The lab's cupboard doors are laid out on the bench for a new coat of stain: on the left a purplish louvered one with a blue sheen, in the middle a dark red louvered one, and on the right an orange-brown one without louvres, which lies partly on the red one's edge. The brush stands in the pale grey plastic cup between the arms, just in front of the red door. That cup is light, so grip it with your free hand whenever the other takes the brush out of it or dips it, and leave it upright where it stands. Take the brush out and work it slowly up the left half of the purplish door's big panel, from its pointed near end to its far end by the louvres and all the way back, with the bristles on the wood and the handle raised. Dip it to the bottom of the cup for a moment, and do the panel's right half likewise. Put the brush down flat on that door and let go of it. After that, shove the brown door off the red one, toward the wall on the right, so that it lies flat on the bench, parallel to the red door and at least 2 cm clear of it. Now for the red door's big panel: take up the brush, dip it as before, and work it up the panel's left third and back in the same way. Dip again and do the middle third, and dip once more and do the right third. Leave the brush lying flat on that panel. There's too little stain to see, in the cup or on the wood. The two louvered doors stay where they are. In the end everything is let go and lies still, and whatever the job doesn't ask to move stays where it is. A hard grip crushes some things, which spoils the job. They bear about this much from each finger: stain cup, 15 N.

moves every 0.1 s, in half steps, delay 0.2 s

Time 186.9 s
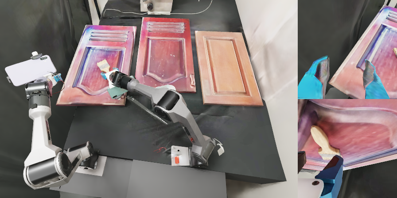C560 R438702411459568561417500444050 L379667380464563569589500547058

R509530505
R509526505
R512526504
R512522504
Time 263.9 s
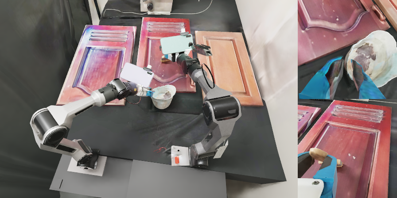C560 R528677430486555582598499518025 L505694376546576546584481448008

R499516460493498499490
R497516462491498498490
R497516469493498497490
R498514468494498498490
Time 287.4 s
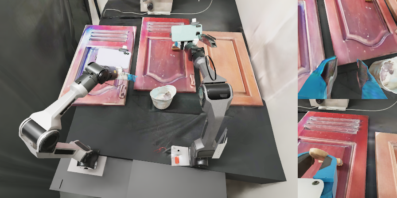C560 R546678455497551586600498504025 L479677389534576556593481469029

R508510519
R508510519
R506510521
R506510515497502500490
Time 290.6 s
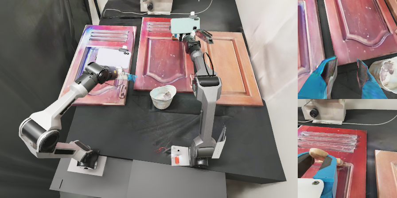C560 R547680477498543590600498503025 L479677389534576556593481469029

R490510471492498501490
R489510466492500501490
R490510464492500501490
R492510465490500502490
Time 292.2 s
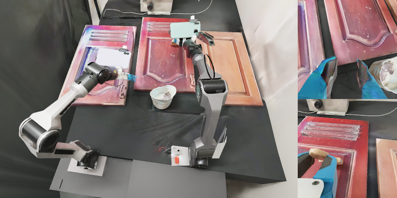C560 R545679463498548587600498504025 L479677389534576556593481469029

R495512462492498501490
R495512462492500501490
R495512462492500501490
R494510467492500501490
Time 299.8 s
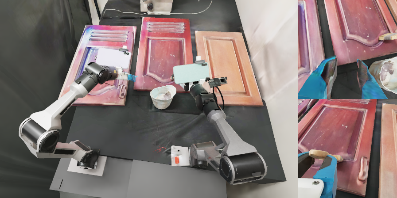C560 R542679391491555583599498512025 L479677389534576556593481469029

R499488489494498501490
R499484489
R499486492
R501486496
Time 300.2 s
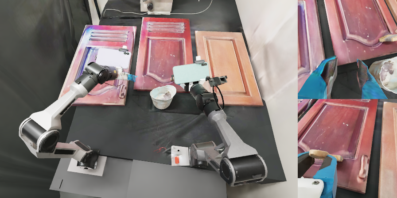C560 R541679390490557582599497514025 L479677389534576556593481469029

R501488498
R500488500
R500488500
R500488500
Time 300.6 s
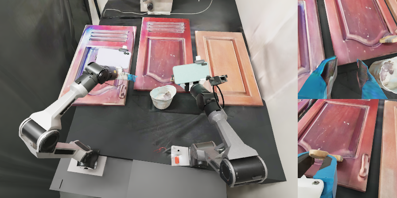C560 R541679389490557581599498514025 L479677389534576556593481469029

R500488500
R502492501
R502496501
hold
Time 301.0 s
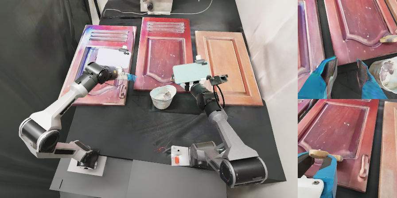C560 R541677389490557582599498514025 L479677389534576556593481469029

hold
hold
R500492500500500500507
R500484503
R498468522
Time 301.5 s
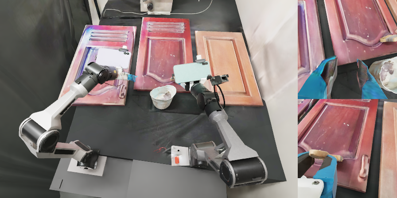C560 R541677389490557581599499514025 L479677389534576556593481469029

R496458540503500500500
R493464563506502499500
R491478578506502499500
R490490576506500499500
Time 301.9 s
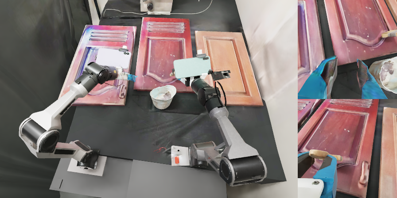C560 R540669395489555583599499513025 L479677389534576556593481469029

R486490581506498499500
R484490587507498498500
R483490591507498501500
R481494593507500501500
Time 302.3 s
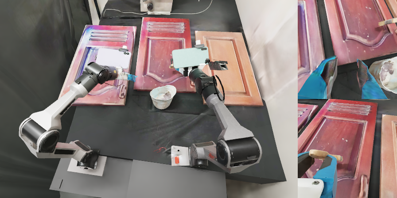C560 R539668407490554584599499512025 L479677389534576556593481469029

R481496593506498499500
R481496593
R480498592505498497500
R480498592
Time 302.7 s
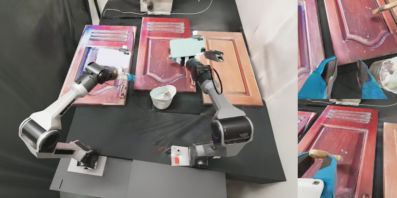C560 R537667422490552585599500512025 L479677389534576556593481469029

R481500590506500499500
R480500592
R478500590
R477500589504498498500
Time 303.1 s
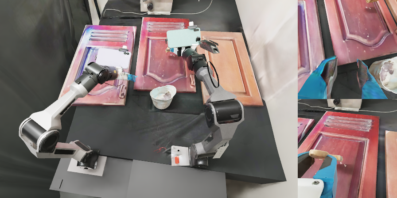C560 R535667439490550586599500511025 L479677389534576556593481469029

R479512583
R482524583
R484526564
R488548544
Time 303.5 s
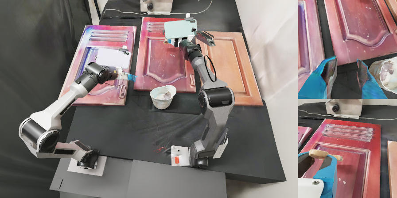C560 R533667452490548587599500511025 L479677389534576556593481469029

R492566529494498498500
R495576506490498497500
R497576487487498497500
R495568471485498496500
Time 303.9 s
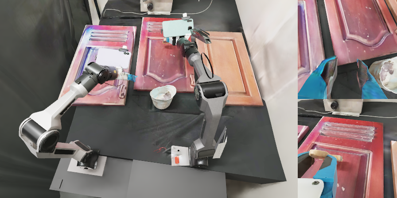C560 R532676458490552585599499512025 L479677389534576556593481469029

R497566462485498496500
R499574453483498496500
R501590444477498497500
R502604443473498496500
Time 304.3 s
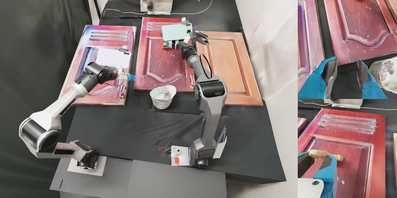C560 R532680455491553584599499512026 L479677389534576556593481469029

R499616440469498493500
R501628442467498494500
R502636440465500495500
R503628446467498494500
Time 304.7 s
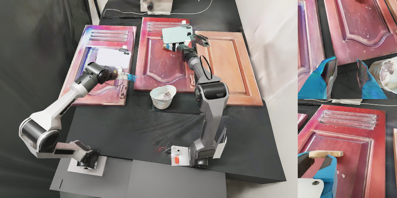C560 R533683452491556583599499512026 L479677389534576556593481469029

R500624449468498495500
R501614454471498495500
R500606456474498494500
R499598460474498494500
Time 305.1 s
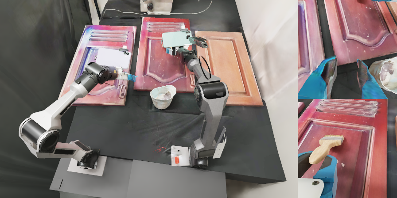C560 R533692448491562578599500511025 L479677389534576556593481469029

R499592463475498496500
R499588463477498497500
R498578468480498496500
R498574468481498495500
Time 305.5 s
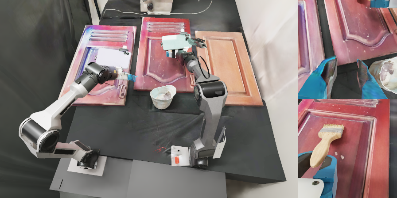C560 R533697446492565575599500511025 L479677389534576556593481469029

R498574468481498495500
R500568469483498496500
R498564470483498496500
R498560470485498496500
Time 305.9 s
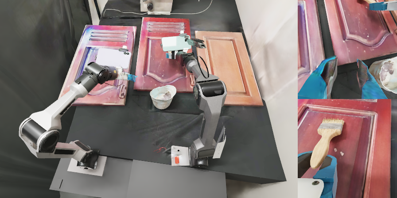C560 R533700446492567574599500511025 L479677389534576556593481469029

R497556472485498496500
R499552473485498496500
R497548475487498497500
R498544477487498497500
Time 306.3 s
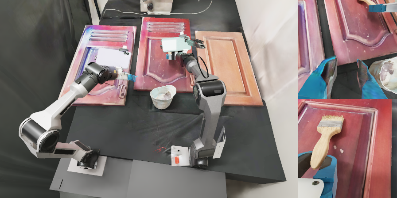C560 R533702445492568573599499511025 L479677389534576556593481469029

R498536480490498497500
R499524486494498498500
R498508493
hold
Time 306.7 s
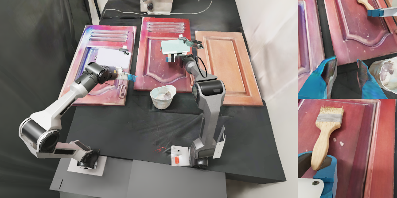C560 R533707442492572569599499512025 L479677389534576556593481469029

R499494504
R501492506
R501490506
R501492506
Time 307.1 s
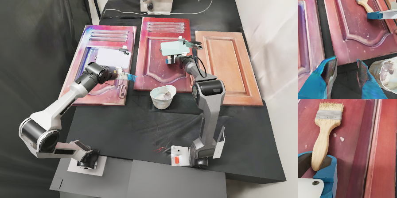C560 R533708441493572569599499512025 L479677389534576556593481469029

R501492506
R501492506
R501492506
R501492506
R499494504
R499494504
R499494504
R500494503
R500494503
R499494504
R500494503
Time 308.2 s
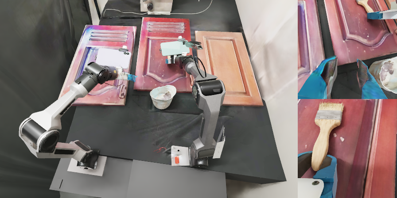C560 R533708442493572569599498513025 L479677389534576556593481469029

R500494503
R500494503
R499496502
R499496502
R499496502
hold
R500496500500500500509
R502498501
hold
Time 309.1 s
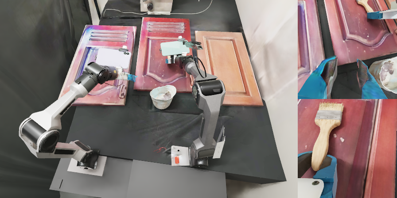C560 R533708442492572569599498513025 L479677389534576556593481469029

hold
hold
R499498502500500500520
R500496500500500500520
R501486496500500500524
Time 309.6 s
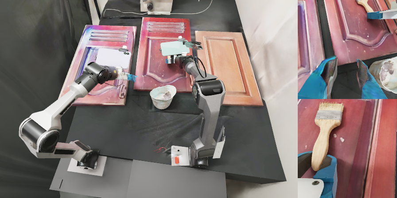C560 R533708442492572569599498513034 L479677389534576556593481469029

R500478490498500499514
R504458480497500500507
R505442471
R514428457497502500500
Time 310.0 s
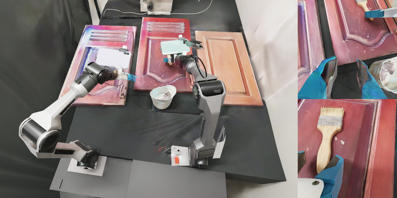C560 R533704442492571570599499512058 L479677389534576556593481469029

R520422449
R532418438500506500500
R543422427498508499500
R548432425496508499500
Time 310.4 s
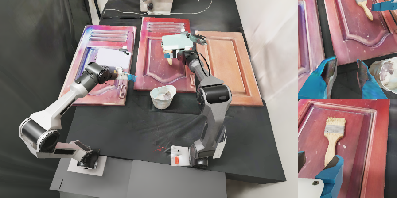C560 R535687436492569572599499512058 L479677389534576556593481469029

R548438428494508498500
R541458443494506498500
R529478454494504498500
R521500471494502498500
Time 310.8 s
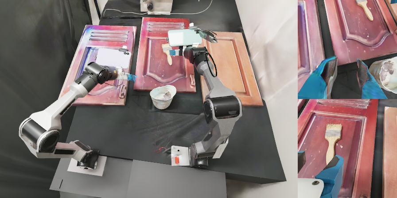C560 R540672427494567574600500508058 L479677389534576556593481469029

R514516480493502497500
R510522485493502497500
R508522486491502498500
R507522488493500499500
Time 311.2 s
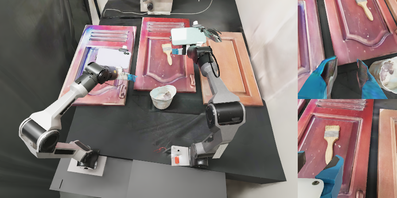C560 R542670425495567574600499507058 L479677389534576556593481469029

R507520488494500498500
R506516492
R505510494
R503504497
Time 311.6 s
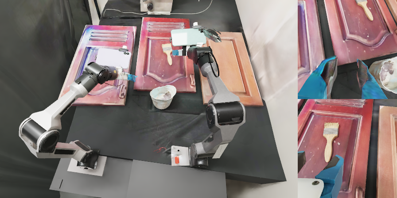C560 R543672423495569572600499507058 L479677389534576556593481469029

hold
hold
hold
hold
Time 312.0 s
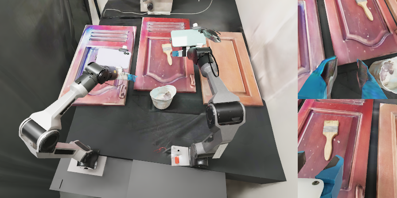C560 R543673423496569572600499507058 L479677389534576556593481469029

hold
hold
hold
hold
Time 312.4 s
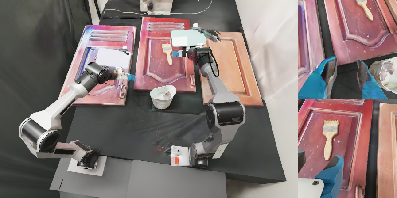C560 R543673423496569572600499507058 L479677389534576556593481469029

hold
hold
hold
hold
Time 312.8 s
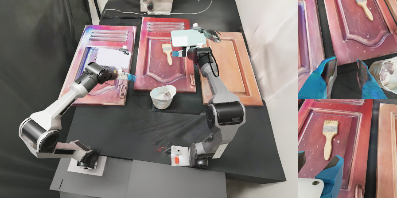C560 R543673423496569572600499507058 L479677389534576556593481469029

hold
hold
hold
hold
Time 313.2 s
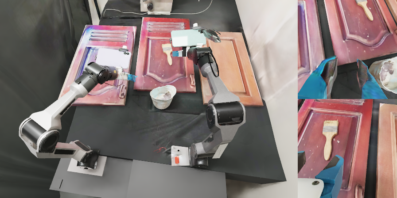C560 R543673423496569572600499507058 L479677389534576556593481469029

done
